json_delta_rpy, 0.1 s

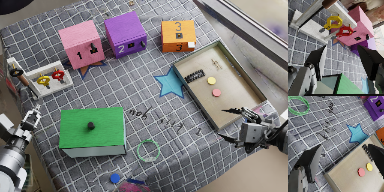R 340 -205 171, 54 60 -59, 83 -30 46, 70. L 479 323 184, 87 -23 -44, 21 -63 75, 49. Camera 109 68 987, 40 -7 -92, -17 -99 0

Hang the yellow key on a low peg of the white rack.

{"left": {"position": {"x": -0.3, "y": -0.1, "z": 0.0}}}
